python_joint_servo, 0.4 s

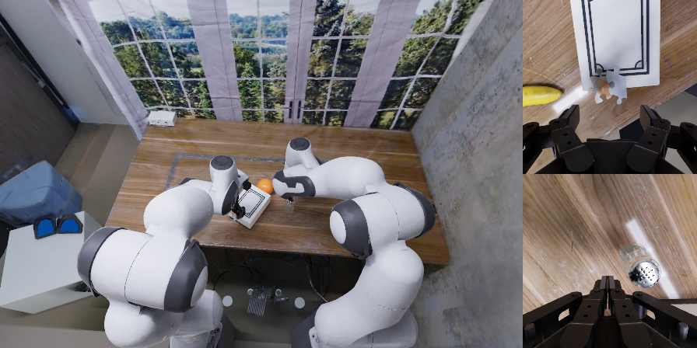R joints 2 18 15 -126 -11 145 103, 534 -88 100, 3 -2 -100, -84 53 -4, 1. L joints 7 -9 -20 -153 -6 144 -18, 400 161 140, -1 -1 -100, -58 -82 1, 70. Camera -91 20 1156, 55 3 -83, 6 -100 1
right.servo_j([0.041, 0.316, 0.262, -2.204, -0.194, 2.522, 1.795])
right.gripper.move(0.001)
left.servo_j([0.114, -0.160, -0.348, -2.677, -0.109, 2.520, -0.308])
left.gripper.move(0.070)

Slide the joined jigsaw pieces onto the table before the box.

right.servo_j([0.040, 0.312, 0.264, -2.209, -0.191, 2.524, 1.794])
right.gripper.move(0.000)
left.servo_j([0.128, -0.070, -0.369, -2.639, -0.057, 2.568, -0.444])
